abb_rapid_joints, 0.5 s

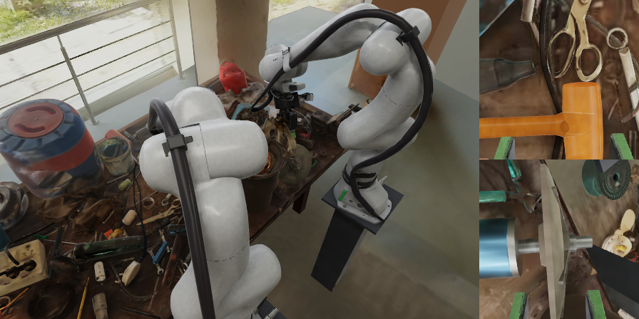R joints -41 -12 40 -144 20 101 105, 294 -294 182, -51 24 -83, -74 37 56, 42. L joints -17 5 -17 -129 20 125 -137, 439 112 165, 4 28 -96, 100 2 4, 65. Camera -222 543 1056, 47 -50 -73, -73 -69 0
T_ROB_R: MoveAbsJ [-40.8,-12.1,39.8,-144.4,19.9,101.1,104.7], vmax, fine, tool0;
T_ROB_R: g_MoveTo 41.9;
T_ROB_L: MoveAbsJ [-17.2,5.4,-17.3,-128.8,19.8,124.8,-136.9], vmax, fine, tool0;
T_ROB_L: g_MoveTo 65.1;

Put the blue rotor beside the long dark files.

T_ROB_R: MoveAbsJ [-39.5,-11.0,42.1,-151.8,22.9,110.2,103.6], vmax, fine, tool0;
T_ROB_R: g_MoveTo 42.1;
T_ROB_L: g_MoveTo 64.5;
